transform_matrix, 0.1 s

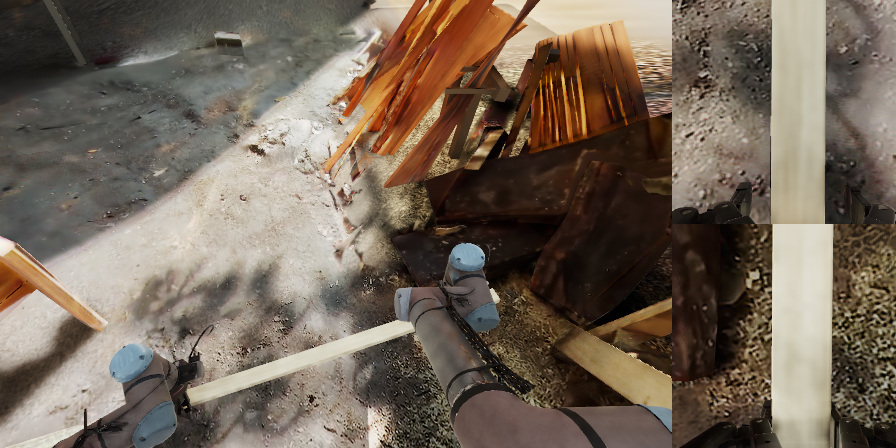R 469 -480 199, 1 -8 -100, -98 -18 1, 41. L 333 281 138, 2 -8 -100, -99 -17 0, 75. Camera 53 -91 1130, 66 -7 -75, -11 -99 0
right matrix: 0.182 -0.983 0.008 0.469 -0.980 -0.182 -0.084 -0.480 0.084 0.008 -0.996 0.199; gripper: 0.041
left matrix: 0.171 -0.985 0.016 0.333 -0.982 -0.172 -0.078 0.281 0.079 -0.002 -0.997 0.138; gripper: 0.075

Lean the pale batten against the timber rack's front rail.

right matrix: 0.181 -0.983 0.008 0.468 -0.980 -0.181 -0.085 -0.480 0.085 0.008 -0.996 0.199; gripper: 0.003
left matrix: 0.171 -0.985 0.016 0.333 -0.982 -0.172 -0.078 0.278 0.079 -0.002 -0.997 0.109; gripper: 0.062
